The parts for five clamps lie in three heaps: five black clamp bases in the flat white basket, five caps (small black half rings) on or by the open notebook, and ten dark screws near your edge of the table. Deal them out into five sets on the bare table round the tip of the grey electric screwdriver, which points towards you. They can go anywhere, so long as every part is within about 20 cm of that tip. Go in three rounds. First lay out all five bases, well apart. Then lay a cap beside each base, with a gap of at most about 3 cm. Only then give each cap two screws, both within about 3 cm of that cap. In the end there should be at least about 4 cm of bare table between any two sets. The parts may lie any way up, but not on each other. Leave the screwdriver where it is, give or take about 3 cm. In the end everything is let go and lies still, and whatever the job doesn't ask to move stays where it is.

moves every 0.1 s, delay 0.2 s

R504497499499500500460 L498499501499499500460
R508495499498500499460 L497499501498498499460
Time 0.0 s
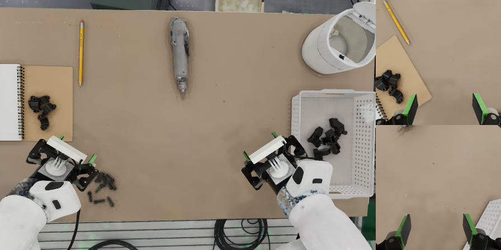C594 R558679228482586549579483559083e604567106 L445684227517589543583511445083e399568110

R525493496495498497460 L488498504494492498460
R540495493491498496460 L481499506490488498460
R557497490488497495469 L473498509486483498469
R561498490486496494479 L470499511484480498479
R566499490486496493488 L468500512484478499488
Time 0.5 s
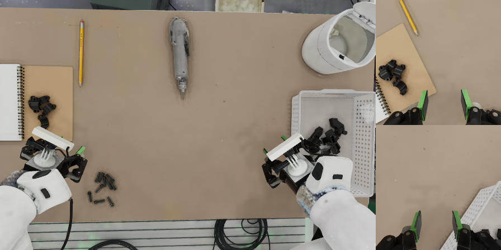C594 R571677226486591540577485562047e607567102 L439684229514592536590503457048e399568111

R566498490486496493500 L469500512485478500500
R564498489486496494500 L469500511485478502500
R565498490485497494500 L468500511485478502500
R557499493487497495500 L473499511488481503500
R548500494489497496500 L478499509490484503500
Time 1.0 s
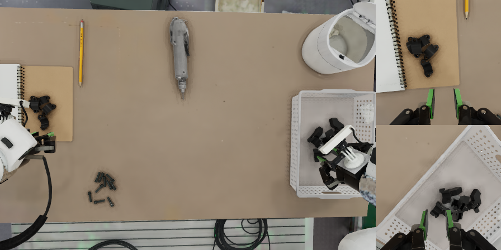C594 R606677220495599514572494570031e611567100 L422684234505599512600495498031e400569120

R528500496493498497500 L488499504494490503500
R516499498496499498500 L492499503497496501500
R503499500 L498500501
hold
hold
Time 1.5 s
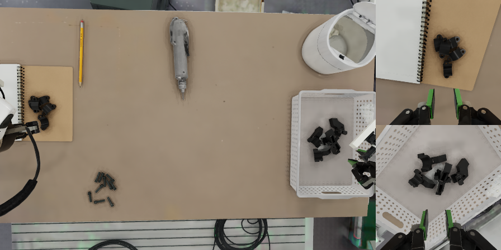C594 R623677217500600500569500572031e611567107 L414684237500600500598500519031e401570128

hold
R502508502
R504516503
R503530503
R500537502
R499538501
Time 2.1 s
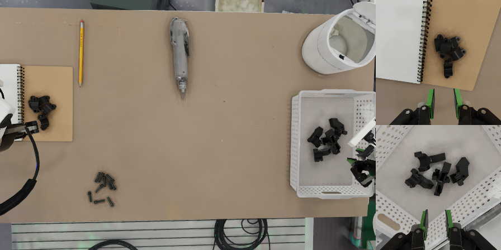C594 R624682218501600499569500572031e611567110 L414684237500600500598500519031e401570128

R499535501
R499525501
R499519501
R499510501
R499505501
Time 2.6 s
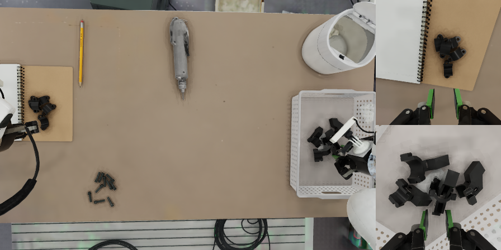C594 R624698218501600499569500572031e609568120 L414684237500600500598500519031e401570128

R498501501501500501469
R499501500501500501469
R499501500501500500471
R499500500500500500481
R499492500500500500484
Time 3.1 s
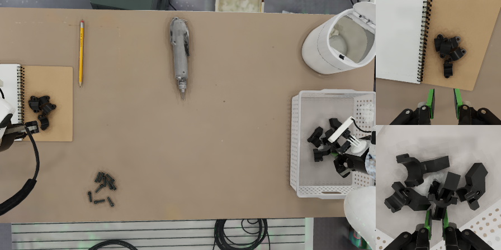C594 R624700218500600500569500573017e609568121 L414684237500600500598500519031e401570128

R499484500500500500484
R500460500500500500484
R500443499
R500451498
R501473497
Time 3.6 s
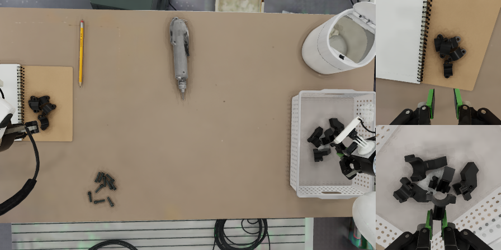C594 R624690219500600500569500573016e610567116 L414684237500600500598500519031e401570128

R501497500
hold
hold
hold
hold
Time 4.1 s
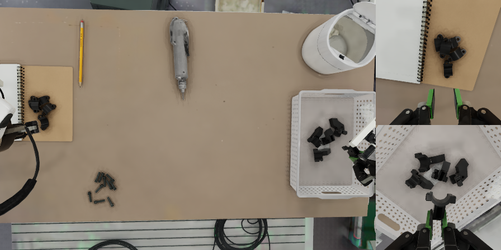C594 R624679218500600500569500573016e611567108 L414684237500600500598500519031e401570128

R497500502
R492500503
R474500511500502500490
R458500517500504500490
R442500524500505500490
R438501526500505500490
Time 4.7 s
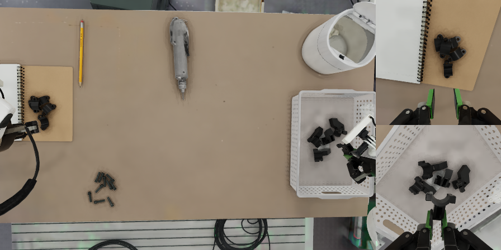C594 R617679221500600500570500571015e610567111 L414684237500600500598500519031e401570128

R436500527500505501490
R437500527500505501490
R438499527500505500490
R437499527500505500490
R436499526499505500490
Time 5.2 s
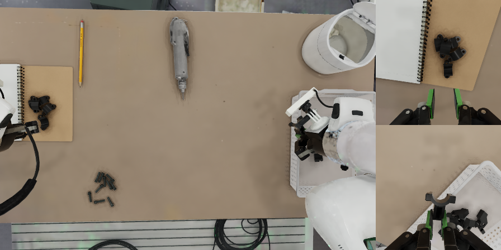C594 R584680234500600500576500565015e602569125 L414684237500600500598500519031e401570128

R438500526499506500490
R438499527500506500490
R436499527500505500490
R437499527499505500490
R438499528499505500490
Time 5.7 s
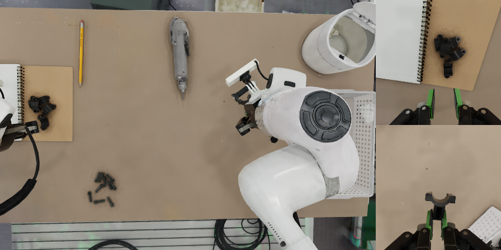C594 R550680248500600500582500557015e591575141 L414684237500600500598500519031e401570128

R437499528500505500490
R436498527500505500490
R438500527500505499490
R440502528500505499490
R453516522500504499490
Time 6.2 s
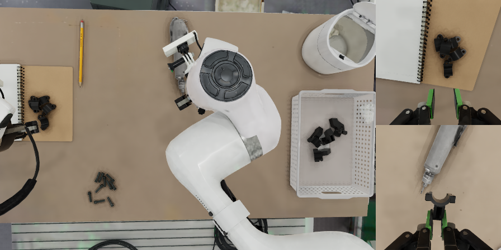C594 R517680261499600500587500549015e576591158 L414684237500600500598500519031e401570128

R464528516
R484535509
R493533505
R499525501
R499520501
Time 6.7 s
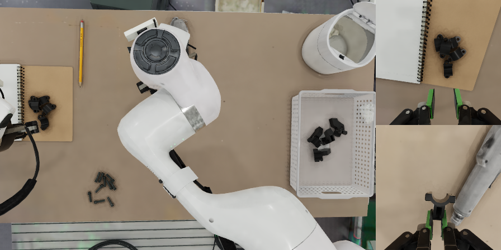C594 R498693269501600499589500545015e564613170 L414684237500600500598500519031e401570128

R500512501
R500505501
R500500500500501500514
R499500500500501500512
R499500500500500500512
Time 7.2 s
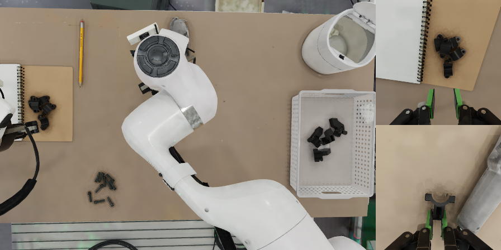C594 R498701269501600500589500545015e564615171 L414684237500600500598500519031e401570128

R499500500500500500506
hold
hold
R499492500
R500486500
R509465497500500500507
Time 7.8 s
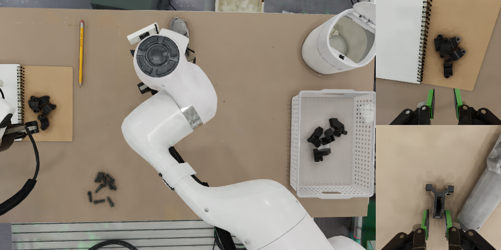C594 R498701269501600500590500544027e564614170 L414684237500600500598500519031e401570128

R517450493500500500507
R537456485500499500505
R551474480
R561497478
R562500477
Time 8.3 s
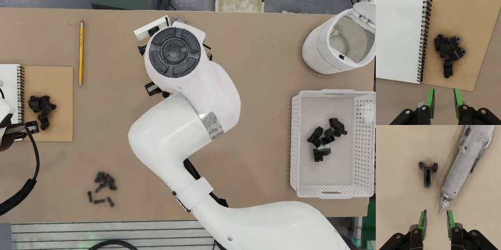C594 R508682266501600500590499545035e570601165 L414684237500600500598500519031e401570128

R562502475
R562502475
R562501476
R562501476
R562501476
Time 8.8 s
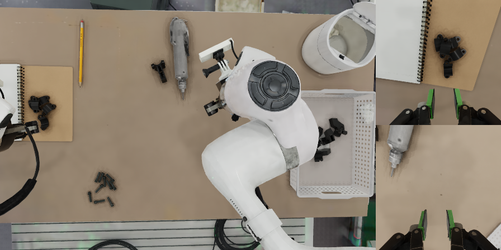C594 R541681254501600499590499545034e586581149 L414684237500600500598500519031e401570128

R562501476
R562500476
R562500476
R562501477
R562501477
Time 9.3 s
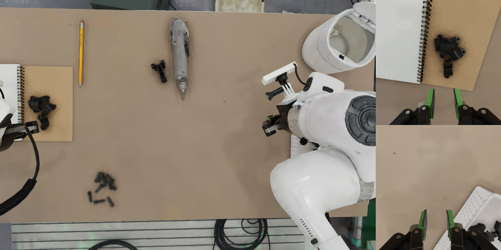C594 R574681243501600499590500544034e598571134 L414684237500600500598500519031e401570128

R562501477
R562500476
R554501479
R546501482
R526501490
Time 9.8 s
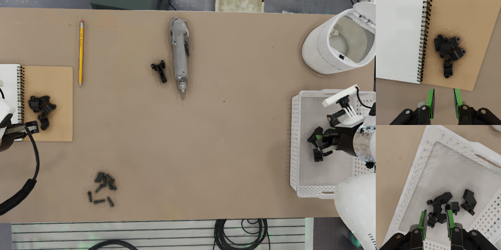C594 R607681231500600500590500544034e606568122 L414684237500600500598500519031e401570128

R514501495
R502502498
R501503499
R501502499
hold
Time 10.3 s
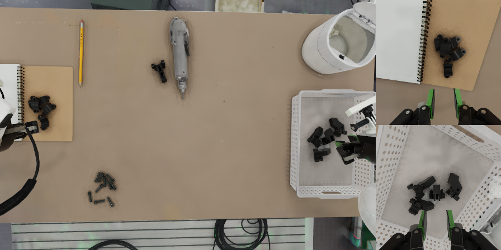C594 R617681227500600500590500545034e608567118 L414684237500600500598500519031e401570128

hold
hold
R499509502500500500489
R498518505500501500489
R498529505500501500491
R498533503
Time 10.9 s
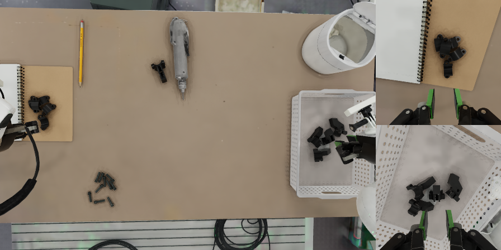C594 R617683227500600500590500544027e608568119 L414684237500600500598500519031e401570128

R498528500
R499522500
R499511500
R499506500
R499501500500500501477
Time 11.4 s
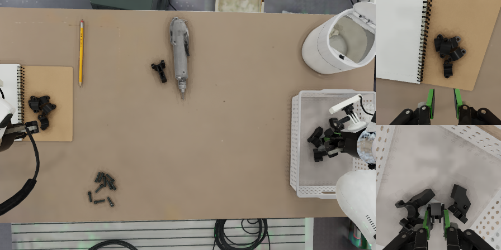C594 R617697228501600500590499544023e607569128 L414684237500600500598500519031e401570128

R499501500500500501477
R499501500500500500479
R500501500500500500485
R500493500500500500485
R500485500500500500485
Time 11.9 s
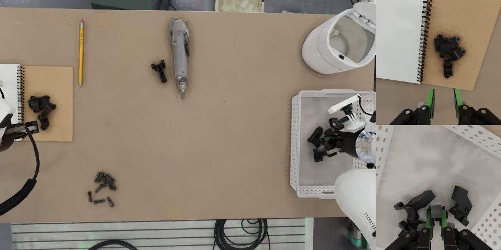C594 R617698228500600500590500544015e607569127 L414684237500600500598500519031e401570128

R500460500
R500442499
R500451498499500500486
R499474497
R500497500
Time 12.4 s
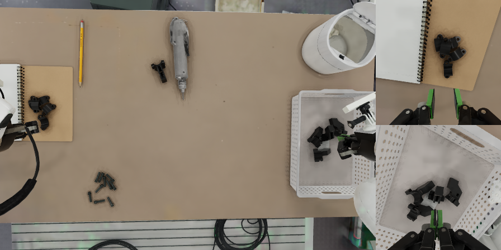C594 R617681229500600500590500544002e608568120 L414684237500600500598500519031e401570128

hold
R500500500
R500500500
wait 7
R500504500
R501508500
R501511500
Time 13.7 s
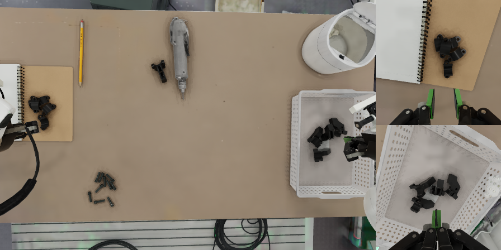C594 R617677229500600499590500544000e608567118 L414684237500600500598500519031e401570128

R500511500
R499507500501500501523
R499504501501500501523
R500501501501499501521
R500501500501499500512
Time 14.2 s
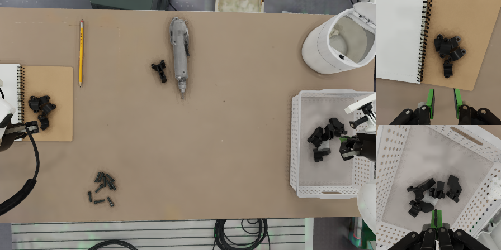C594 R617681228500600499590500544006e608568119 L414684237500600500598500519031e401570128

hold
hold
hold
hold
hold
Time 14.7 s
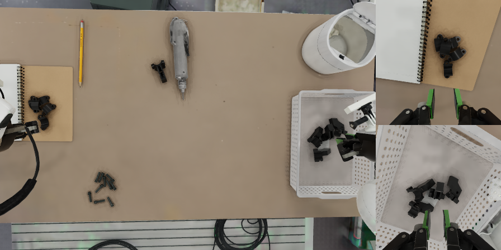C594 R617682229500600500590500544023e608568119 L414684237500600500598500519031e401570128

hold
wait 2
R500500500500503500506
R500500499500505500506
R499500497500516500505
R499500495500526500500
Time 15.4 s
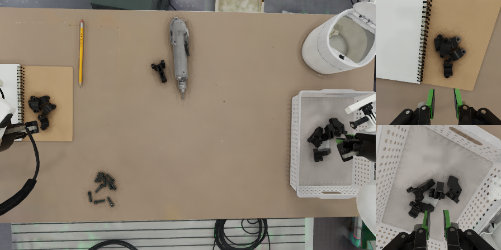C594 R617682228500600500591500542027e608568119 L414684237500600500598500519031e401570128

R498500493500535500500
R498500491500541500500
R498500491500542500500
R498500491500542500500
R498500492500542500500
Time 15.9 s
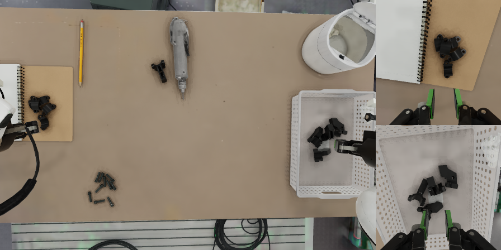C594 R616682225500600500599500483029e608567116 L414684237500600500598500519031e401570128

R497500491500542500500
R498502491500542500500
R498505491500542500500
R498517493500536500500
R498527494500529500500
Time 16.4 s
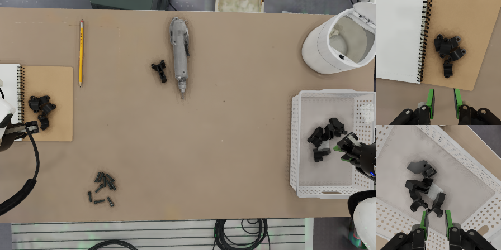C594 R615682220500600500555500417029e607567112 L414684237500600500598500519031e401570128

R499534498500517500500
R500533501500508500500
R500526502500503500500
R500520501
R500510501
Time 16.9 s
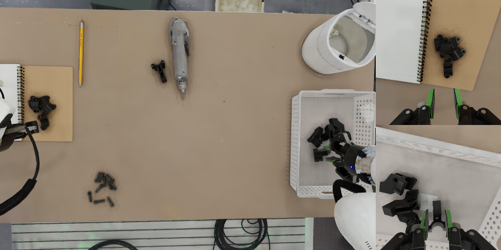C594 R615696218500600500521500402029e606567118 L414684237500600500598500519031e401570128

R500505501
R500501500500500500470
R500501500500500500470
R500501500500500500473
R500501501500500500482
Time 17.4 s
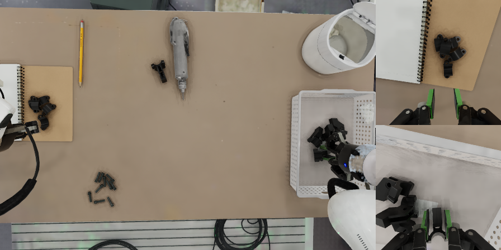C594 R615700218500600500521500402022e606568121 L414684237500600500598500519031e401570128

R501493501500500500485
R501484501500500500485
R500460499499500500485
R500443498
R501452498
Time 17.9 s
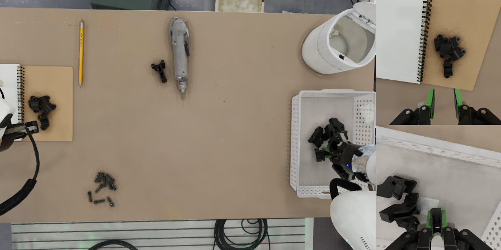C594 R615696219500600501521501402015e606567118 L414684237500600500598500519031e401570128

R501474499
R501496501
R500498501
hold
hold
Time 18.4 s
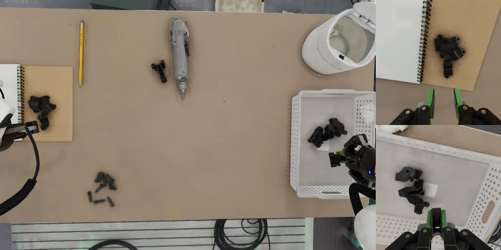C594 R615680218500600500521500402015e606567108 L414684237500600500598500519031e401570128

hold
R497500501
R493500502500499500490
R475500506500495500490
R460500510500492501490
R442500514500490501490
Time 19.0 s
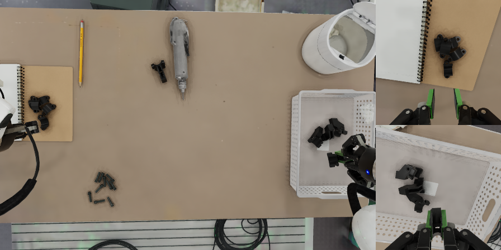C594 R612679219500600500523500403015e605567109 L414684237500600500598500519031e401570128

R439500515500489500490
R435500516500488500490
R436500516500488501490
R437500516499488501490
R436500515499488500490
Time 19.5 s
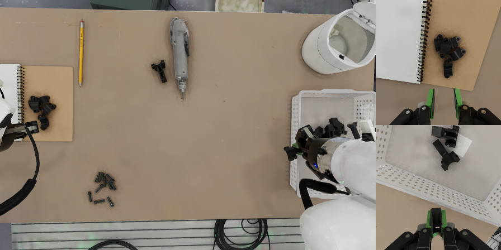C594 R582679225500600501543501410015e602567117 L414684237500600500598500519031e401570128

R435500516499488500490
R437499516500488500490
R437499516500489500490
R437499516500489500490
R437500516499488499490
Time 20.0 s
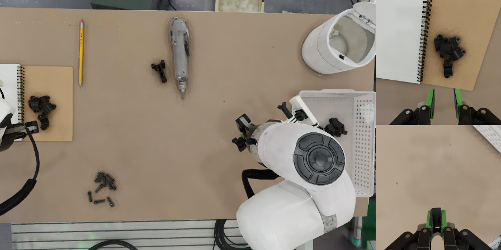C594 R548679233499600501562501422015e595571131 L414684237500600500598500519031e401570128

R437500517499488499490
R436503517499488499490
R436506516500488500490
R437520516500488500490
R438530516499488500490
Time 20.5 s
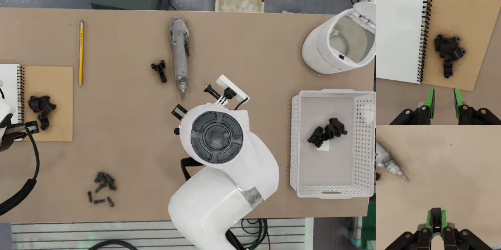C594 R514680240500600500578500438015e583581148 L414684237500600500598500519031e401570128

R452536514499491499490
R464533512500493499490
R483523506500496500490
R492518502
R500511502
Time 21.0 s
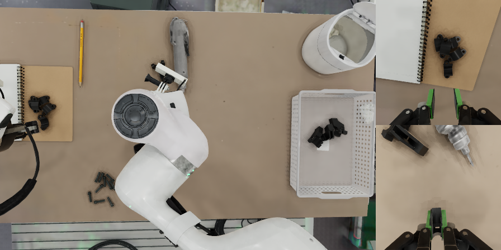C594 R489696246500600500588500452015e570598162 L414684237500600500598500519031e401570128

R500506501
R499502500500500500514
R499501500500500500512
R499501500500500500512
R499501500500500500506
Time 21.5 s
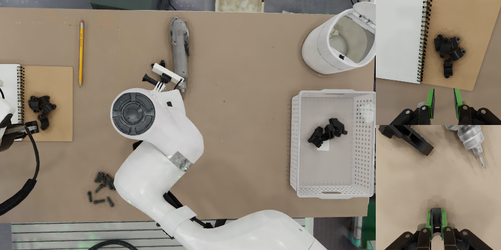C594 R488700247500600499588500453018e568601164 L414684237500600500598500519031e401570128

hold
hold
R500494500
R500486500
R509465498500498500507
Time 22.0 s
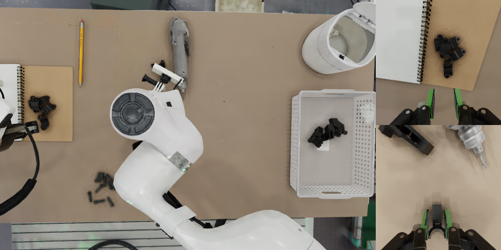C594 R488700247500600500588500453027e568600163 L414684237500600500598500519031e401570128

R517449497500497500507
R539457495500494500505
R554476493499491500500
R565498493499490500500
R566500493500489501500
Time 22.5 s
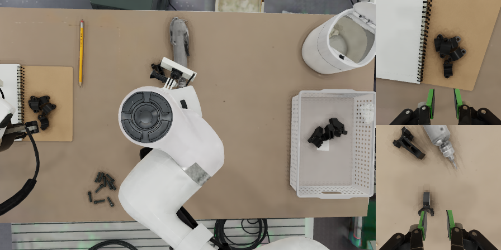C594 R498681246500600500591500458034e575590157 L414684237500600500598500519031e401570128

R566501491500489500500
R567501491500489501500
R566500492500489501500
R567501492500489501500
R566501492500489500500
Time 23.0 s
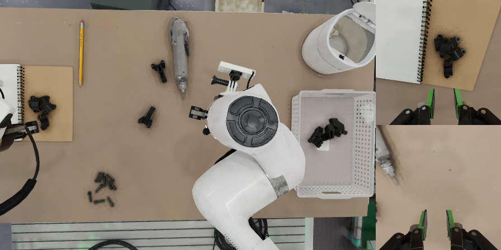C594 R533681244500600499597500477034e589577145 L414684237500600500598500519031e401570128

R565501492500489500500
R566501492501489500500
R566501492501489501500
R566501492500489501500
R566500493500489500500
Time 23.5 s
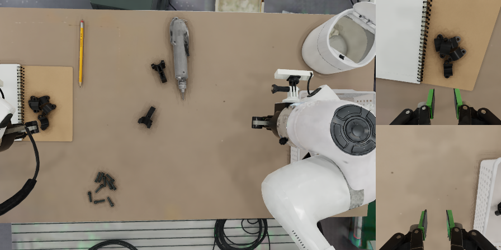C594 R569681240500600500600500497034e598571134 L414684237500600500598500519031e401570128

R565500494500489500500
R565501493500489500500
R558501493500490500500
R550501494500491500500
R528501496500494500500
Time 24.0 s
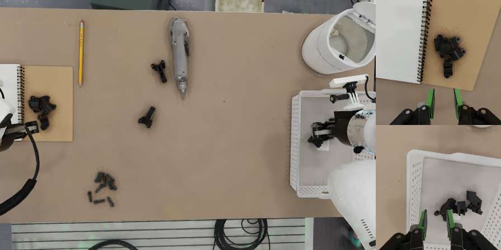C594 R604681238500600500599500517034e604569127 L414684237500600500598500519031e401570128

R515501498
R502502499
R501502499
R500502499
hold
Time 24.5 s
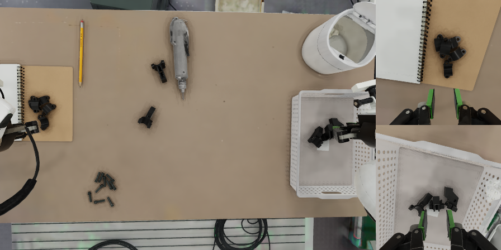C594 R615681236500600500597500523034e606569127 L414684237500600500598500519031e401570128

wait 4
R500507502500499500492
R499515503500500500492
R499524503500500500493
R499528502
R500523501
R500519501
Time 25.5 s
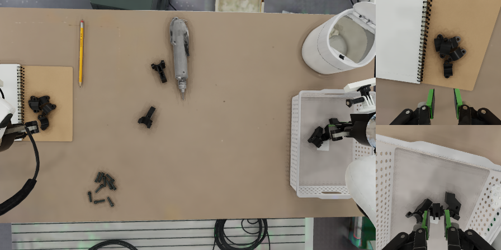C594 R615689237500600499597500524025e606570130 L414684237500600500598500519031e401570128

R500510501
R500505500
R500501500500500500475
R500500500500500500475
R500500500500500500477
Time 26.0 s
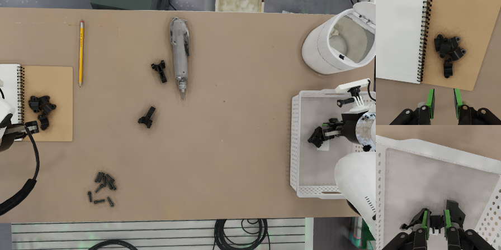C594 R615695237500600500597500524024e606571134 L414684237500600500598500519031e401570128

R500500500500500500485
R500492500500500500485
R500484500500500500485
R500460499
R500443499
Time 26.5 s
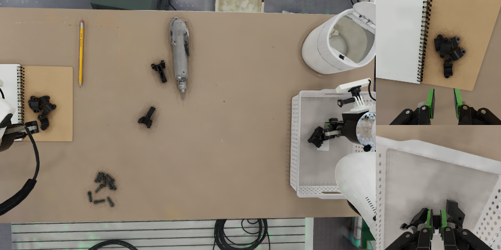C594 R615694237500600500597500524014e606571133 L414684237500600500598500519031e401570128

R500451498
R500473498
R500497500
hold
hold
